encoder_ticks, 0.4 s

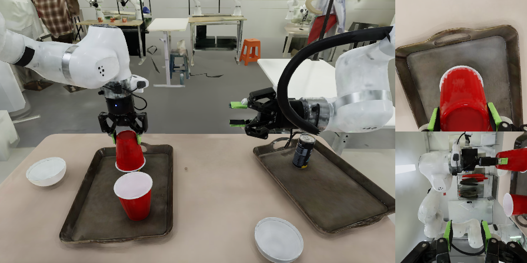R joints 32 -9 -28 -140 88 96 -42, 444 -128 284, 0 100 -1, 0 -1 -100, 47. L joints -7 7 -17 -114 2 121 -23, 536 190 133, -1 0 -100, 0 -100 0, 68. Camera -90 -35 576, 84 0 -54, 0 -100 1
2413,1946,1724,453,3054,3140,1571,47,1970,2126,1858,749,2075,3428,1786,68

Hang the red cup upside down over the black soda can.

2413,1946,1724,453,3054,3140,1571,47,1967,2137,1860,728,2084,3464,1780,70
